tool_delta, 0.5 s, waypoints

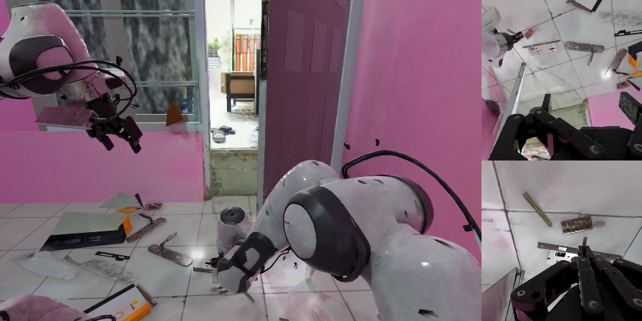R -45 671 723, -7 92 39, -99 -2 -13, 3. L -315 188 643, 14 90 41, -95 0 31, 88. Camera 798, 0 32 95, 100 0 0

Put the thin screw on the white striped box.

R497707507484498460497 L500500500500500500501
